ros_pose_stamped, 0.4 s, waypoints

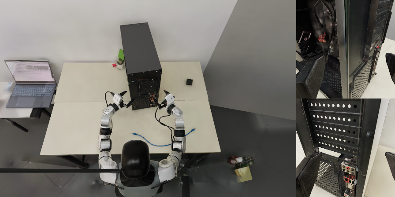R 449 -133 245, 82 56 -6, 57 -82 1, 82. L 451 53 239, 70 -71 -6, -71 -71 1, 72. Camera -112 -33 1160, 51 -3 -86, -3 -100 2
right_pose: {position: {x: 0.4486, y: -0.1333, z: 0.2453}, orientation: {x: -0.696, y: -0.218, z: -0.654, w: 0.201}}
right_gripper: {position: 0.0816}
left_pose: {position: {x: 0.4513, y: 0.0530, z: 0.2394}, orientation: {x: 0.674, y: -0.277, z: 0.631, w: 0.265}}
left_gripper: {position: 0.0718}

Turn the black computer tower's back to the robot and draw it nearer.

right_pose: {position: {x: 0.4764, y: -0.1259, z: 0.2776}, orientation: {x: -0.706, y: -0.214, z: -0.645, w: 0.198}}
left_pose: {position: {x: 0.4712, y: 0.0333, z: 0.2349}, orientation: {x: 0.678, y: -0.277, z: 0.628, w: 0.263}}
left_gripper: {position: 0.0628}
